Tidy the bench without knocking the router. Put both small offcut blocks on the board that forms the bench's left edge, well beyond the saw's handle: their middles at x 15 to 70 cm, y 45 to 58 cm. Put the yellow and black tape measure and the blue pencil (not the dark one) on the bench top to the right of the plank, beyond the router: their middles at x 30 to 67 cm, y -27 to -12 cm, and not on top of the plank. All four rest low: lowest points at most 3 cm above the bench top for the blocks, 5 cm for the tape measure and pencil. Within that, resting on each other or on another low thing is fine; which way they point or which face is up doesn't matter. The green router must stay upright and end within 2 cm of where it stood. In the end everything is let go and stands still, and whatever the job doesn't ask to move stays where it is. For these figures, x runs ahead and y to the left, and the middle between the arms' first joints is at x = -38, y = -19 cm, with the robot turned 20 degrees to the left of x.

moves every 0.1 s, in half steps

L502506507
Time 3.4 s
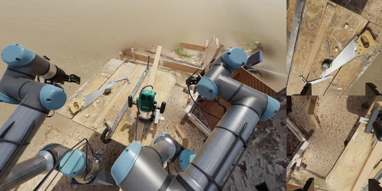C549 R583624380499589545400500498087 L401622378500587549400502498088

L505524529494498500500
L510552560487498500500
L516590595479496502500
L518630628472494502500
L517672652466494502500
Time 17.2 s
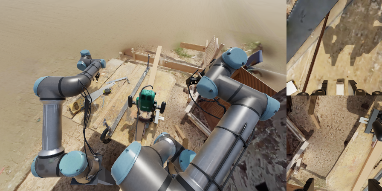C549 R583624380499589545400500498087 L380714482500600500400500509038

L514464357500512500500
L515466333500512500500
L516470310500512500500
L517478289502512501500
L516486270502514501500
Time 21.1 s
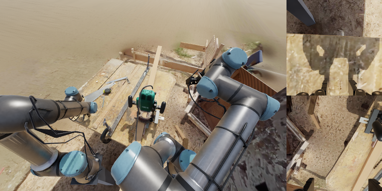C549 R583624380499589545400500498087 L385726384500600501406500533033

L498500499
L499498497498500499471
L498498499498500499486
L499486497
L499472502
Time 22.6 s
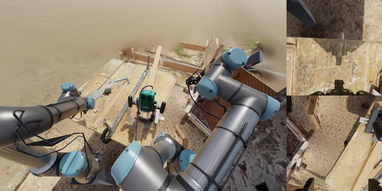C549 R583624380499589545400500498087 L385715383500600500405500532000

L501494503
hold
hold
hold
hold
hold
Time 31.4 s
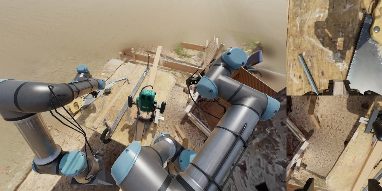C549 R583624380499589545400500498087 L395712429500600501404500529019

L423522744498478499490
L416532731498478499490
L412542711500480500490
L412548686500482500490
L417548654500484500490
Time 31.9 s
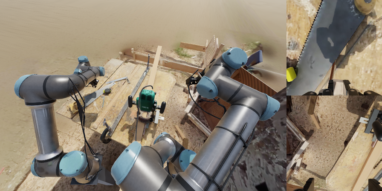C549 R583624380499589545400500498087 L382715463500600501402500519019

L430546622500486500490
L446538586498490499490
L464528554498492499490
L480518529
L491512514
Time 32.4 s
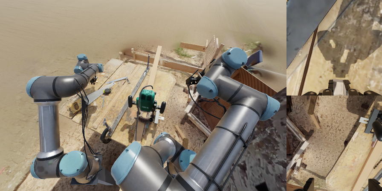C549 R583624380499589545400500498087 L375720475500600501401500513019

L496508505
L499508502
L500506500
L500504500
hold
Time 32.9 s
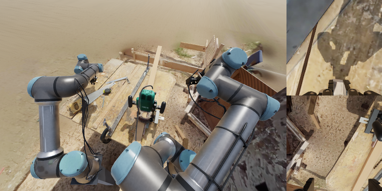C549 R583624380499589545400500498087 L374721476500600500401500513019

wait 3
L501508498
L501518498
L501526498
L500532500
L500530500
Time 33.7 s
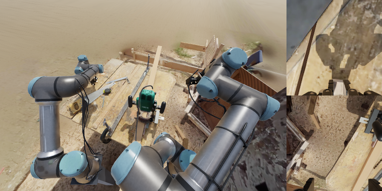C549 R583624380499589545400500498087 L374723476500600500401500513019

L500526500
L500520500
L501514498
L501508498500500500519
L501504498500500500519
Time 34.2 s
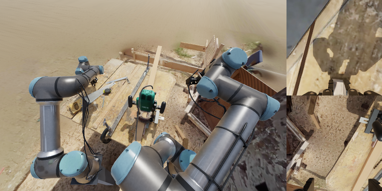C549 R583624380499589545400500498087 L374726476500600500401500513019

L501502498500500500519
L500500500500500500519
L500488500500500500518
L500474500
L500462500
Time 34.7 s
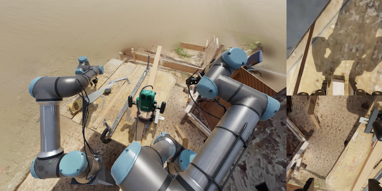C549 R583624380499589545400500498087 L374726476500600500401500513038

L501450503
L501444504
L501444503
L501456503
L501468503
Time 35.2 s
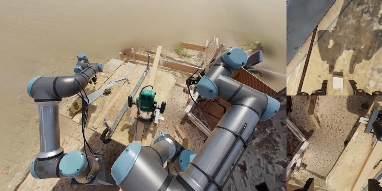C549 R583624380499589545400500498087 L374719476500600500401500513038

L499478502
L501486503
L501490503
L499494502
hold
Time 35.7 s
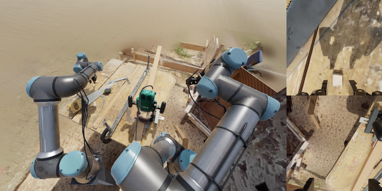C549 R583624380499589545400500498087 L374717476500600500401500513038

hold
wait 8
L506502495
L523500482500498500500
L545496464500494500500
L572488439500490500500
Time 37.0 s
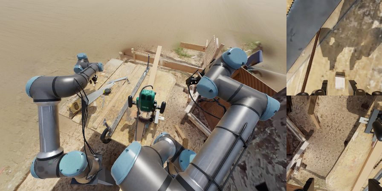C549 R583624380499589545400500498087 L377717474500600500401500512038

L595480411500486500500
L615480381500484500500
L626482353500480500500
L632486328502478501500
L628490308502478501500
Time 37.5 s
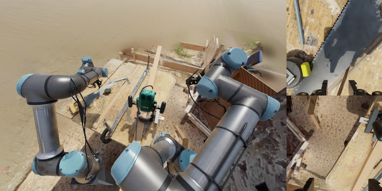C549 R583624380499589545400500498087 L393715456500600500400500503038

L620496295502478501500
L604502292500478500500
L588508297500480500500
L569512314500482500500
L552512342500484500500
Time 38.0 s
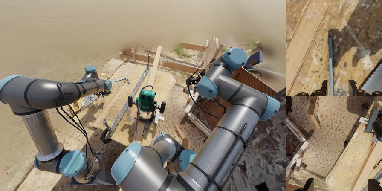C549 R583624380499589545400500498087 L409716426500600500400500492038

L536510381500488500500
L523506421500492500500
L513502454
L507500477
L506498489
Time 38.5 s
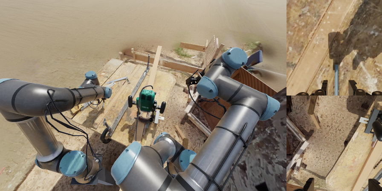C549 R583624380499589545400500498087 L412717414500600500401500488038

L503498497
hold
hold
hold
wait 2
L499506508500500500488
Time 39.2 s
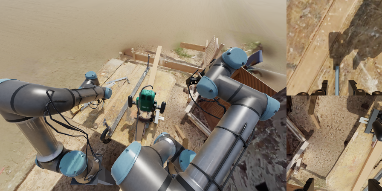C549 R583624380499589545400500498087 L412717414500600500401500488038

L498512512500502500488
L497516516500502500488
L498522514
L496524513500502500495
L496524511
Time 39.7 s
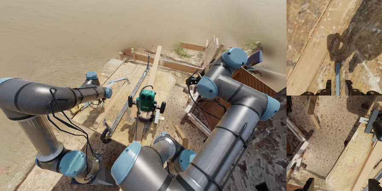C549 R583624380499589545400500498087 L412719415500600500401500489026

L497524510
L498522506
L499522504
L497520501
L498520499
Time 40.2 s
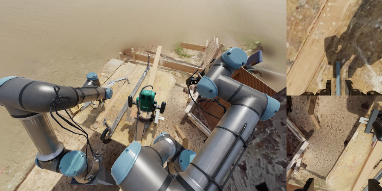C549 R583624380499589545400500498087 L412722417500600500401500489026

L498518499
L497518497
L497516497
L497514497
L497514497
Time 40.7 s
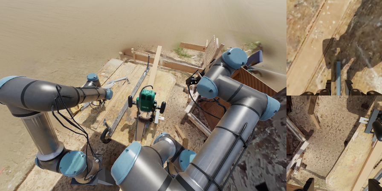C549 R583624380499589545400500498087 L412724417500600500401500489026

L499514497
L499512497
L499512497
L499512497
L499512497
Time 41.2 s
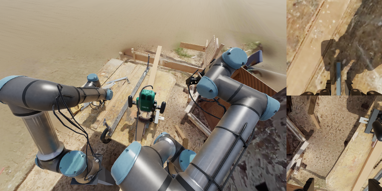C549 R583624380499589545400500498087 L412725417500600500401500489026

L499512497
L499512497
L499512497
L499512497
L499512497
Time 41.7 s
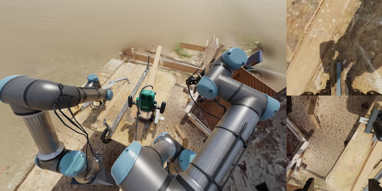C549 R583624380499589545400500498087 L412726417500600500401500489026

L497512497
L497510497
L497508497
L499506497
L499504497
L499504497
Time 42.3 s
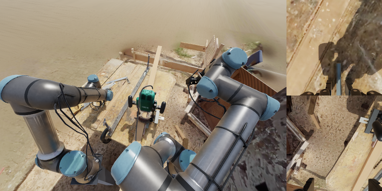C549 R583624380499589545400500498087 L412727417500600500401500489026

L499502497
hold
hold
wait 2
L500500500500502500474
L500500500500502500474
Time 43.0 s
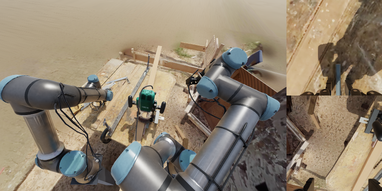C549 R583624380499589545400500498087 L412727417500600500401500489026

L500500500500502500474
hold
L500500500500500500483
L500500500500500500493
L500500500500500500493
L500500500500500500493
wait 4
L500488500
L500476500
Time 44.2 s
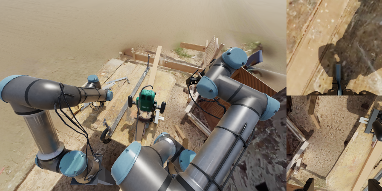C549 R583624380499589545400500498087 L412727416500600500401500490007

L500464500
L501454503
L501448504
L501446504
L501446503
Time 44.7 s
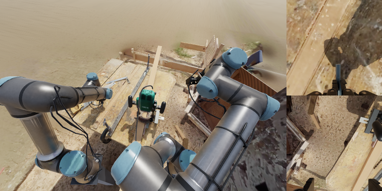C549 R583624380499589545400500498087 L412721416500600499401500490007

L501450503
L501452503
L501452503
L501462503
L501472503
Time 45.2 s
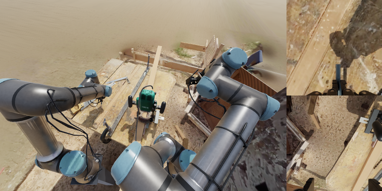C549 R583624380499589545400500498087 L412715416500600499401500490007

L501482503
L501488503
L501494503
hold
hold
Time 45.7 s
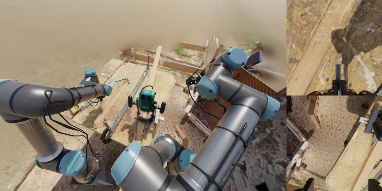C549 R583624380499589545400500498087 L412713416500600500401500490007

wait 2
L505502506500502500493
L521498521501510498493
L542490545503522497493
L571482573504538493493
L603474598506556489493
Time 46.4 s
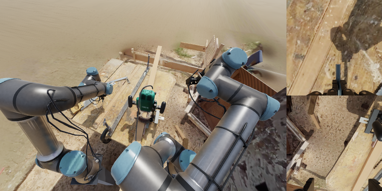C549 R583624380499589545400500498087 L416711421502600501400502498007

L636468621509570486493
L664462638509584484493
L690456648512594483493
L714454652514604481493
L669464615513582485493
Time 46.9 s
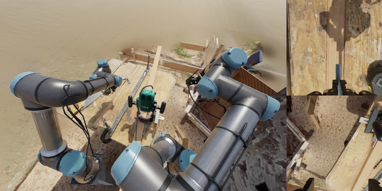C549 R583624380499589545400500498087 L441705442511599504409509540007

L683464611515586486493
L693462605517588485493
L717460604520598483493
L730458600523602482493
L734458589523602482493
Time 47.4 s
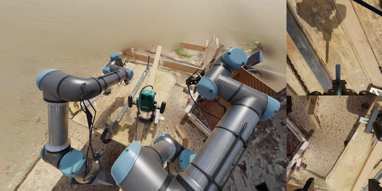C549 R583624380499589545400500498087 L471699459522597506439509579007

L726462574522598484493
L708466560522590484493
L681472545519578487493
L648480530516564488493
L607486519513546492493
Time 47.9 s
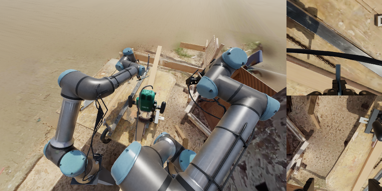C549 R583624380499589545400500498087 L501693468532595504479503598007

L570494512508530494493
L541498504505518497493
L520502502503510499493
L508504501
L504504499
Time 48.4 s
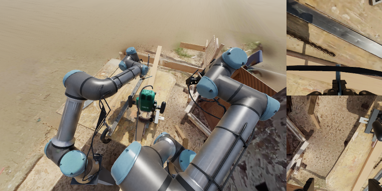C549 R583624380499589545400500498087 L508692469534594504489500599007

L501504498
L501504498
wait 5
R501498504500498500500
R500496521498488499500
R501492544495476496500
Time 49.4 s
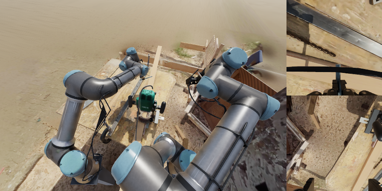C549 R583624381498589545400500497087 L508693469534594503490500600007

R499488577494460494500
R494490611490442493500
R487496647488426490500
R474510683487412488500
R455532714485400487500
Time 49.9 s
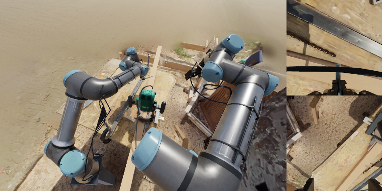C549 R582623398489592538406503466087 L508693469534594503490500599007

R429560742486392485500
R437556692488414490500
R412582703490410491500
R385610709490406491500
R403594666494426494500
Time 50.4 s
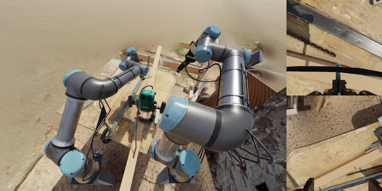C549 R571633429479595524434504425087 L508693469534594503490500599007

R374622678494418492500
R347646678494412494500
R372622638494430494500
R349646639494424494500
R334660628493422496500
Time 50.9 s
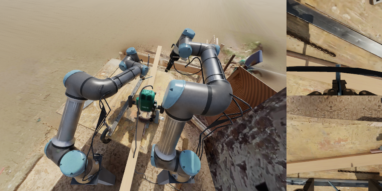C549 R552651454475596511469503405087 L508693469534594503490500599007

R366630598495440496500
R356642591497438497500
R359640575496442499500
R367632563496448499500
R391608547496458499500
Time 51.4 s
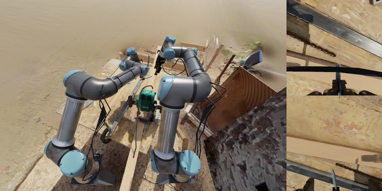C549 R531672467474597500500501400087 L508693469534594503490500599007

R425574531498472499500
R455546517498482499500
R476524509500490500500
R488512505
R495506503
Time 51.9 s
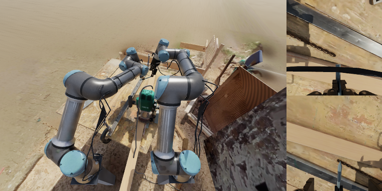C549 R523679470474597497510500401087 L508693469534594504490500599007

R497504501
hold
hold
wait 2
R498508499500502500460
R496514499500502500460
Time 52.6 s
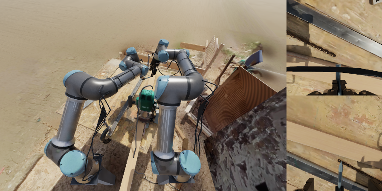C549 R523680470474597498511500401087 L508693469534594504490500599007

R494522498498502499460
R492528498
R492532498498500499460
R492532498500500500470
R490534497500500500485
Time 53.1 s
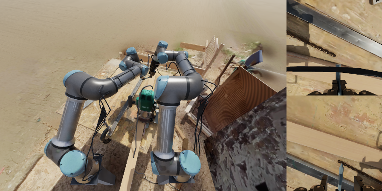C549 R522684470474597497510500401045 L508693469534594504490500599007

R490532497500500500487
R492528498500500500491
R494524498
R497518497
R497512497
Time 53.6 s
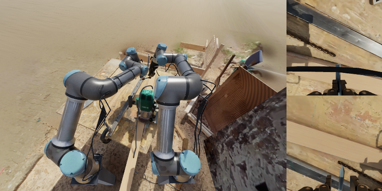C549 R521688470474597497511500401034 L508693469534594504490500599007

R499508497500500500465
R499504497500500500465
R500502500500500500465
R500502500
R500500500500500500473
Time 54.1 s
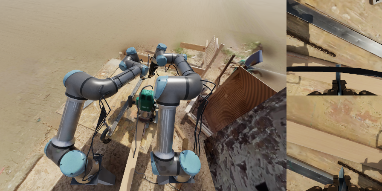C549 R521688470474597497511500401010 L508693469534594504490500599007

R500500500500500500487
R500500500500500500492
R500500500500500500492
R500500500500500500492
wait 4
L500500500500500500540
L500498500500500500540
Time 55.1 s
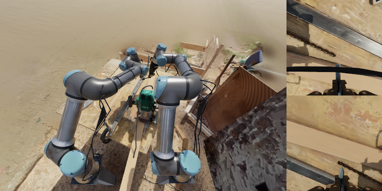C549 R521688470474597497511500401007 L508693469534594504490500599007

L500498500500500500540
L497496501500500500540
R506490500 L494486500500500500540
R510480501 L491474501500500500540
R522482503 L485466500500500500540
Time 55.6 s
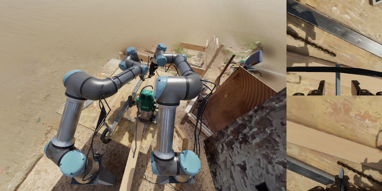C549 R521688469474597497511500401007 L508692469534594503490500600049

R532482504499502502492 L479460500500498500540
R540492506501506503492 L471464497500498500536
R544500508501508504492 L465468497500496500525
R544508508502512507492 L459476496501494498510
R544514506502512507492 L456486494501492498500
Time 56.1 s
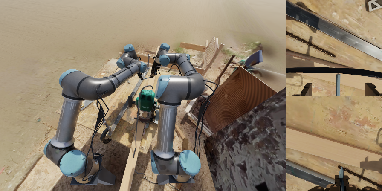C549 R527688470473596498508500400007 L504686468534594504489500599087

R544516506502514507492 L452494493501490498500
R544518506502514507492 L452500493501490498500
R544520508502514507492 L452506493501490498500
R542522507502514507492 L452512493501490498500
R542522507502514507492 L452514493501488498500
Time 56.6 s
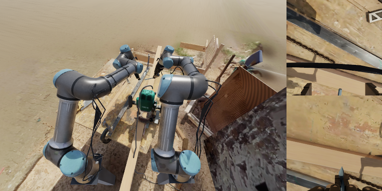C549 R533691471469595501501501400007 L497686467535593506484500599087

R542522507501512509492 L452516493501488498500
R542522507501512509492 L452518493503488497500
R542522507501512509492 L452518493503488497500
R542524505502514507492 L452518493503488497500
R542524505502514507492 L452516491501488498500
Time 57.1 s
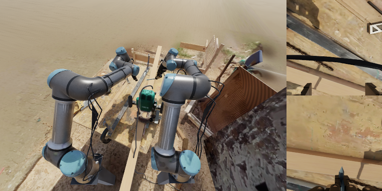C549 R539695472465594504494502400007 L490689466536593509478499597087

R542524505502514507492 L452516491501488498500
R542524507502514507492 L452516491501488498500
R542524507501514509492 L452518493501488498500
R542524507501514509492 L452518493501488496500
R542526507501514509492 L452518493501490496500
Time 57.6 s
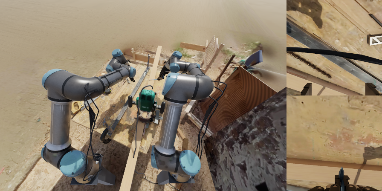C549 R545699473462592507487502401007 L483691465537592512472499596087

R542528505499514508492 L452518493501490496500
R542528505500514506492 L452518493501490498500
R542526505500512506492 L452518493501488498500
R542526507502512507492 L452518493501488498500
R542526507502512507492 L452518493503488499500
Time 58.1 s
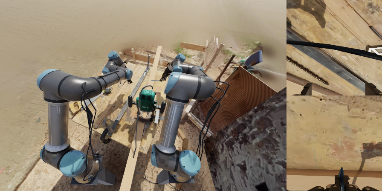C549 R551703474459591510480502402007 L476694464537592514467499594087

R542528507501514509492 L452518493503488499500
R542528507501514509492 L452518491503488499500
R542528507501514509492 L452518491501488498500
R542528505501514509492 L452516491501488498500
R542528505500514506492 L452516493501488496500
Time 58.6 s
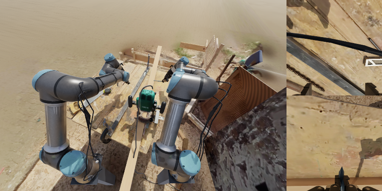C549 R557707475456589514473502404007 L469696463537591517461499592087

R541528504500514506492 L452516493501488496500
R540530506500514506492 L452518493501488496500
R538532506501514509492 L452518493501488498500
R538534506501512509492 L452518493501490498500
R536534505501512509492 L452518491503490499500
